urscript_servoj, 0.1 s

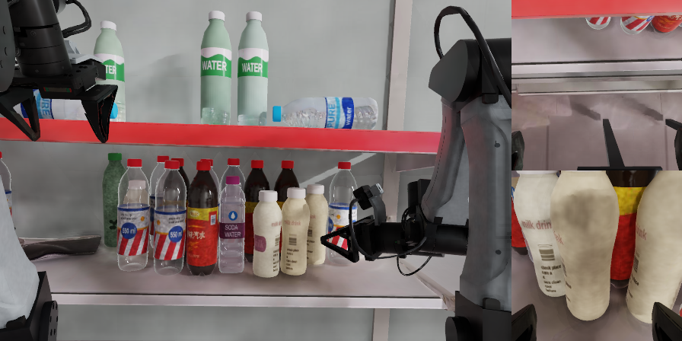R joints -13 102 31 47 -64 -20, 373 -161 100, 59 79 -18, 80 -60 -2, 77. L joints 22 64 91 -91 9 19, 197 280 300, 46 2 -89, 1 -100 -1, 98. Camera -252 -1 297, 99 1 -10, 2 -100 2
servoj([-0.2292, 1.7875, 0.5465, 0.8272, -1.1217, -0.3573]) # right
rq_move(56) # right
servoj([0.3810, 1.1233, 1.5902, -1.5896, 0.1577, 0.3377]) # left
rq_move(0) # left

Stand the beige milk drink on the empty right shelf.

servoj([-0.1989, 1.8129, 0.5840, 0.8409, -1.1088, -0.3376]) # right
rq_move(58) # right
